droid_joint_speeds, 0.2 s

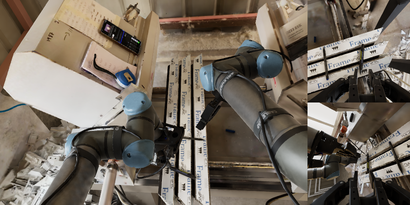R joints -70 -115 -83 -105 135 -56, 484 -16 318, -58 55 -60, 59 -22 -78, 32. L joints -85 -82 -124 -68 78 113, 387 94 248, -8 -23 -97, -95 31 0, 31. Camera 3 9 1060, 61 16 -78, 9 -99 -13

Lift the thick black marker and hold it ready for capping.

[0.01, -0.02, 0.02, -0.02, 0.01, -0.02, 0.63, -0.02, -0.02, -0.01, 0.02, 0.00, 0.03, 0.64]
